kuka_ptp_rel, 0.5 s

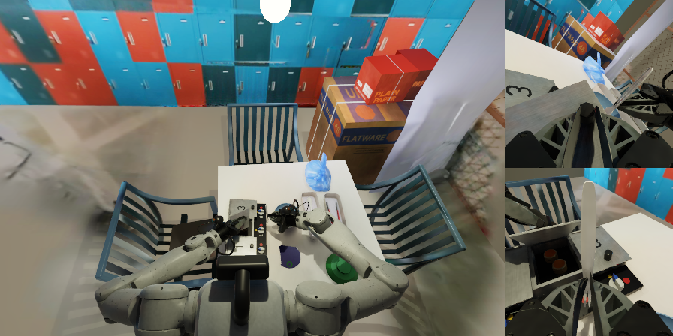R joints -53 -25 29 -97 48 9 32, 453 -120 136, 39 76 -53, 89 -45 1, 9. L joints 73 -41 -32 -107 -83 -3 1, 436 1 144, 66 -71 -23, -45 -62 64, 17. Camera -123 -10 1219, 62 -2 -78, -1 -100 2

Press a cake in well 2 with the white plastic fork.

R: GRIP(0.0)
L: PTP_REL {A1 5.47, A2 0.11, A3 -4.27, A4 7.98, A5 -12.38, A6 -4.61, A7 -22.24}
L: GRIP(0.0)
